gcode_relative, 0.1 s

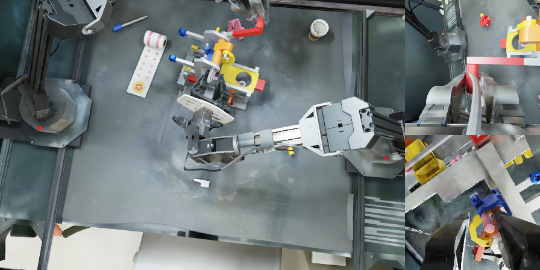R 114 15 145, 97 -9 -23, 20 84 51, 30. L 208 -80 257, -42 -64 -64, 13 65 -75, 15. Camera -196 22 919, 19 1 -98, 9 -100 1

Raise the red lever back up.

T1 G91 G1 X0.0 Y0.0 Z0.0 A0.0 B0.0 C0.0 S30.4
T2 G91 G1 X1.8 Y6.0 Z4.2 A-1.0 B0.3 C0.0 S0.0
